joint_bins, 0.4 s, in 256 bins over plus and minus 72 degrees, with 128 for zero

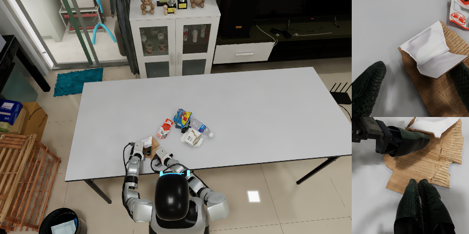R joints -46 19 15 58 -2 15 10, 363 120 18, 59 61 -53, 72 -69 0, 0. L joints -27 34 -7 22 -19 30 -11, 420 206 28, 85 -14 -52, -21 -98 -8, 74. Camera -184 18 1205, 57 -1 -82, -2 -100 0

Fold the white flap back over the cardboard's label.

128 128 128 128 128 128 128 0 113 129 127 148 130 124 121 255
